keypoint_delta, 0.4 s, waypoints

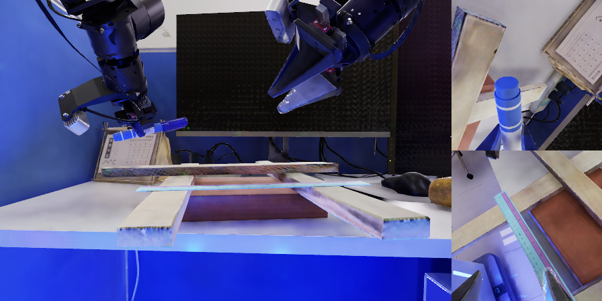R 75 -52 331, -72 67 17, 41 22 88, 48. L -155 -19 469, -5 70 72, -48 -64 59, 16. Camera 125, 0 5 100, 100 0 0

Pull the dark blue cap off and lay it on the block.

R500500500502501504498499496 L521502454545440532517429557
